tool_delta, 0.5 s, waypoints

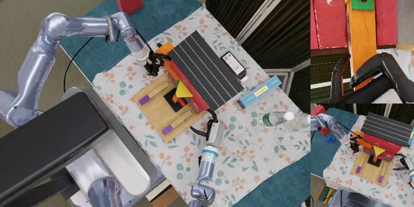R 201 1029 94, -70 22 68, 67 -12 73, 94, tips -35 39 129, -36 147 138, -33 84 80, -50 84 71, -68 90 65. L 58 974 335, 90 26 36, -24 97 -10, 49, tips 47 57 130, 50 126 138, 39 83 80, 54 85 69, 70 91 59. Camera 1108, 0 99 16, 100 0 0

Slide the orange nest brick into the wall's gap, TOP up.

R500500500500500500505t500501500i500500500m500500500r500500500 L506501500500500500451t500500500i500500500
